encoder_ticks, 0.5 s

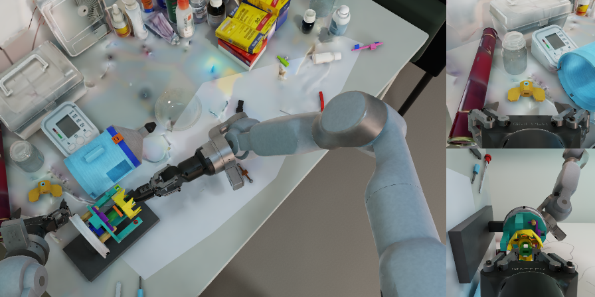R joints -1 60 -97 57 -38 30 64, 497 0 119, 12 99 0, 3 0 100, 22. L joints 18 -41 49 -83 -78 22 -15, 638 172 43, 65 -29 -70, -41 -91 1, 100. Camera 126 24 1280, 28 -21 -94, -59 -81 0
2037,2732,945,2702,1614,2389,2779,22,2252,1582,2606,1102,1164,2295,1879,100

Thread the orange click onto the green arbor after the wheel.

2036,2740,948,2711,1624,2379,2763,0,2252,1582,2606,1102,1164,2295,1879,101
